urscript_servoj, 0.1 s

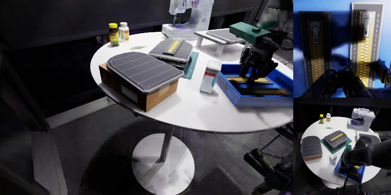R joints -20 11 15 -144 -1 154 117, 462 -42 16, -1 0 -100, 86 -51 0, 43. Camera 289 508 273, 64 -44 -63, -54 -84 4
servoj([-0.3474, 0.1930, 0.2536, -2.5171, -0.0147, 2.6807, 2.0413])
rq_move(129)

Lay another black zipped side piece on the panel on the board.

servoj([-0.3518, 0.1843, 0.2568, -2.5205, -0.0012, 2.6779, 2.0217])
rq_move(247)
